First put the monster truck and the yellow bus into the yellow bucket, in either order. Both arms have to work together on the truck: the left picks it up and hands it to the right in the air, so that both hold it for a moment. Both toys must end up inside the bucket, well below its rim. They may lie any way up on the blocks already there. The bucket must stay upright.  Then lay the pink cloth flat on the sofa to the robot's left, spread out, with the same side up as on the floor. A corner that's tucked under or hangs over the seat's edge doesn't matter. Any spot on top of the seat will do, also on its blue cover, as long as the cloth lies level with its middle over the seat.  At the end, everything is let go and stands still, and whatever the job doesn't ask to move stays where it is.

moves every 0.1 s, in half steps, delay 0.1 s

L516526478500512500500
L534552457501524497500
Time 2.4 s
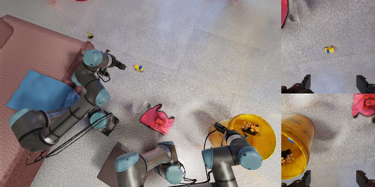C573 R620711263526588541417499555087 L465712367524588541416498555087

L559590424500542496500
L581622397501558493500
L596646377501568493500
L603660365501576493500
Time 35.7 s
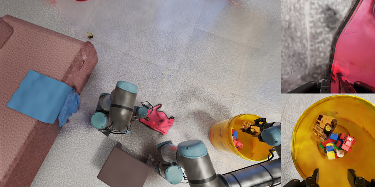C573 R677735259500600500501500400059 L505845296500600500583500444009

L500500500500500500491
L500500500500500500491
L500500500500500500491
L499462498491500505491
L497424495484500508491
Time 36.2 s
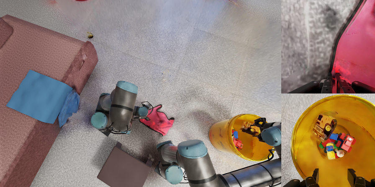C573 R677735259500600500501500400059 L505845296500600500583500444009

L494368492473500517491
L493322490463500524491
L481292494458498527491
L470274498456498528491
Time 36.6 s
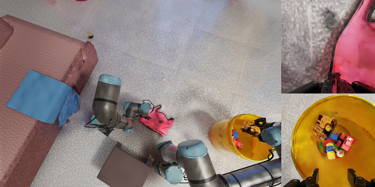C573 R677735259500600500501500400059 L505830295492599488583500444009

L450268508459496526491
L432268517465494523491
L415272527469494518491
L401276536473494517491
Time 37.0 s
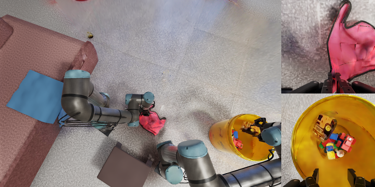C573 R677735259500600500501500400059 L499802296482594472584500445009

L389286547478494514491
L382292555480492513491
L375308572482492509491
L371322586486492507491
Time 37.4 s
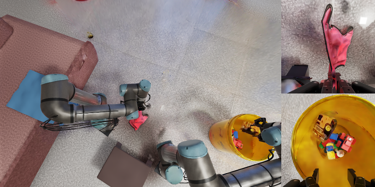C573 R677735259500600500501500400059 L486777303477590463585500448008

L366340606491492505491
L361356622495492503491
L358368638496492502491
L353376647498490501491
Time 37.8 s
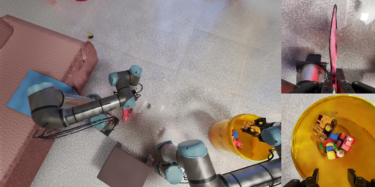C573 R677735259500600500501500400059 L471758316477588459587500451008

L348382645498490501491
L344386642498490501491
L332392624500490500492
L321398607500492500491
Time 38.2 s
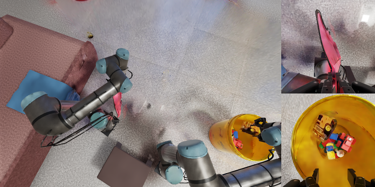C573 R677735259500600500501500400059 L453744334478588457589500454008

L304406582500492500491
L291414562500492500491
L281420542500492500491
L274424530500492500492
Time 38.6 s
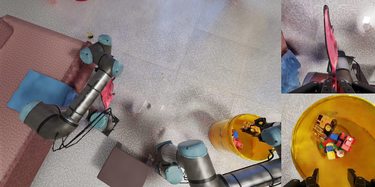C573 R677735259500600500501500400059 L430733344480588457591499458008

L271428525500492500491
L269432524500492500491
L276442529504492498491
L281454535506494499491
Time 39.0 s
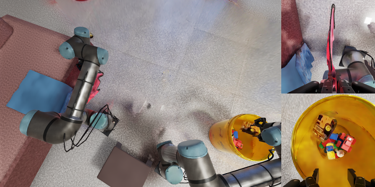C573 R677735259500600500501500400059 L402725348482588456592499461008

L291470544510496497491
L300484553513496495492
L304496562515498494491
L307504567517498493491
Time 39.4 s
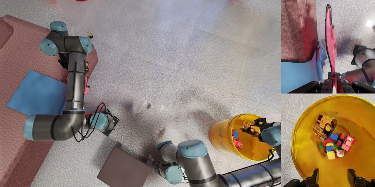C573 R677735259500600500501500400059 L378722354484590460593499462008

L309510571519500493491
L310514572520500494491
L312518571521500493491
L314522572523500492491
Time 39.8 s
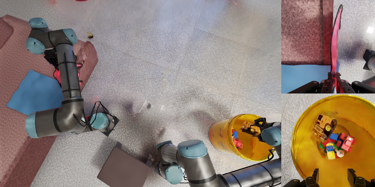C573 R677735259500600500501500400059 L355723363487594467593499463009

L320528569525500491491
L326532568525500491491
L332538567526500489491
L336542566528500488491
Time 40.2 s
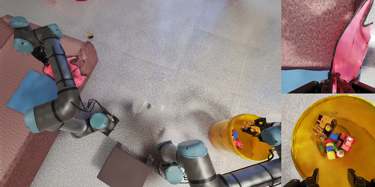C573 R677735259500600500501500400059 L334726371491597477593500463009

L339548564528500488491
L342552565527500491491
L347556562525500491491
L353560559523500492491
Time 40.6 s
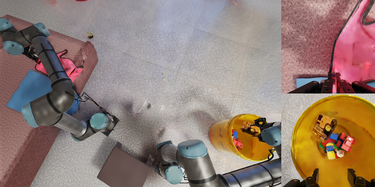C573 R677735259500600500501500400059 L315732379496599488593499463009

L361564557521500493491
L364566555520500492492
L385566547517500493491
L403564539513500495491
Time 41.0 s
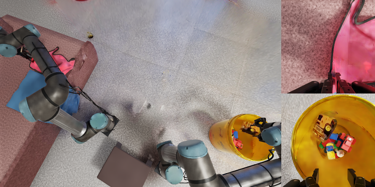C573 R677735259500600500501500400059 L298740386499600496593500463009

L424564531507500496491
L439564525
L449560520
L459558517
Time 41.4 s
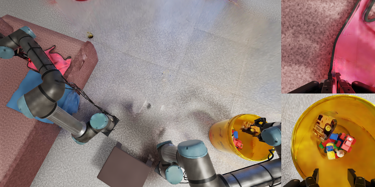C573 R677735259500600500501500400059 L289747390500600499593499463008

L470544511
L481528507
L489516506
L495508503
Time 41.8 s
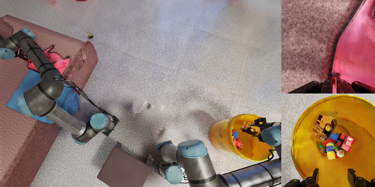C573 R677735259500600500501500400059 L286752391501600499593499463009

L498504501
hold
hold
L500500500500500500526
